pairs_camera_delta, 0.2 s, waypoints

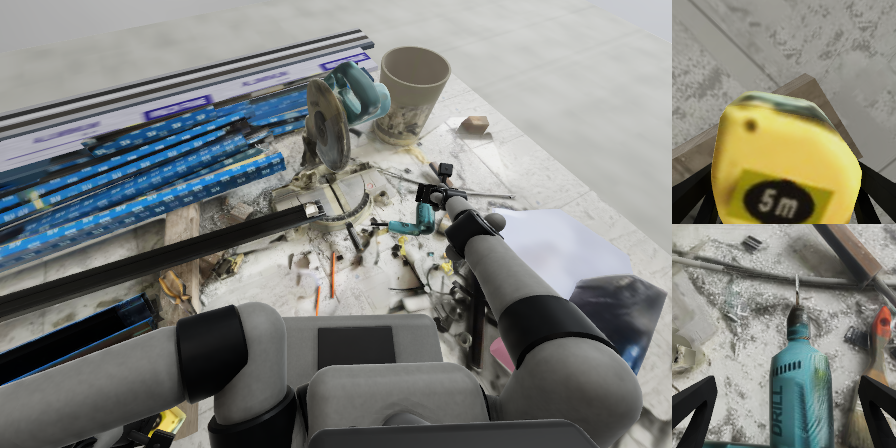R 356 -112 978, 9 -20 98, 98 17 -6, 89. L -424 475 629, 15 53 83, -30 83 -47, 75. Camera 946, 3 -48 -88

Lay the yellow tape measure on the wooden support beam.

R: position x=-1 y=+4 z=+2 rotation rx=-0.7 ry=-0.4 rz=-0.2 grip=+1 | L: position x=-1 y=+36 z=+26 rotation rx=+0.0 ry=+0.5 rz=-0.7 grip=-40
